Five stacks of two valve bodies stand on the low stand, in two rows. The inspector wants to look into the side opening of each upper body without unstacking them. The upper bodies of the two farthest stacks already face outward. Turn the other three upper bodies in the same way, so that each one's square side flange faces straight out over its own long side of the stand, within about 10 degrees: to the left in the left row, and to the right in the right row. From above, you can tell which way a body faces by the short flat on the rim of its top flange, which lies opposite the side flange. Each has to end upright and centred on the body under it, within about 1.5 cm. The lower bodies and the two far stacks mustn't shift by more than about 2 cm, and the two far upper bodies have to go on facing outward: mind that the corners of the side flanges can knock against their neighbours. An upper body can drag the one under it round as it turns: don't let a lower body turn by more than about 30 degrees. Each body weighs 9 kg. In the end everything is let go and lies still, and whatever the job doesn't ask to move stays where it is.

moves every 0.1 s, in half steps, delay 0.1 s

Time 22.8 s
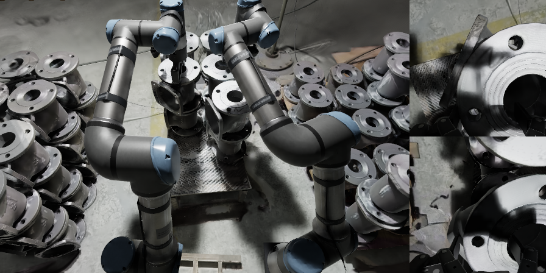C556 R533670461495598517403500475074 L473672438500600500521500598078

R466506542510428504500 L469500502500564500500
R464504532506454502500 L469500502500564500500
R473504522502488501500 L469500505500564500500
R482504511497512500500 L471500506500562500500
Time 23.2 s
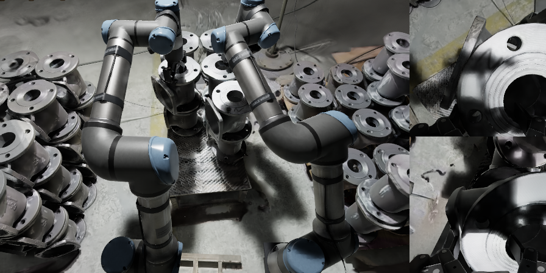C556 R530670467487597519418501442074 L469672438500600500549500587078

R493504499496534499500 L471500509500562500500
R502506491493548496500 L470498511500562500500
R507506485490558496500 L473498513500564500500
R510504482490564496500 L473498516500564500500
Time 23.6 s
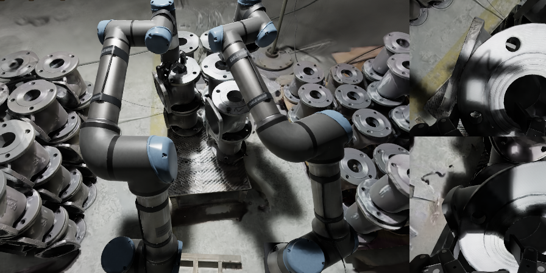C556 R529670467490598519412500452074 L466672438500600500567500574078

R511504478489566498500 L473500519500564500500
R512504474489568498500 L475500520500564500500
R512506471489568498500 L476500522500564500500
R511506469489568498500 L478502523500564500500
